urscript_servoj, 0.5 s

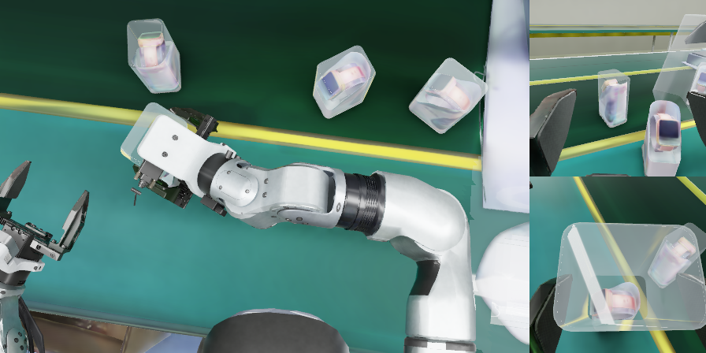R joints -102 -20 57 3 96 44 -27, 290 170 221, 43 75 -50, 88 -48 3, 73. L joints 35 60 32 -8 -74 -18 -45, 235 301 203, 91 -42 6, -42 -91 1, 80. Camera 152 7 874, 15 5 -99, 5 -100 -4
servoj([-1.7786, -0.3501, 0.9869, 0.0445, 1.6775, 0.7641, -0.4732]) # right
rq_move(26) # right
servoj([0.6126, 1.0397, 0.5556, -0.1321, -1.2973, -0.3218, -0.7866]) # left
rq_move(4) # left

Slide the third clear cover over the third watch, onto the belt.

servoj([-1.7222, -0.3106, 0.9590, 0.0538, 1.5927, 0.7927, -0.4540]) # right
rq_move(70) # right
rq_move(0) # left
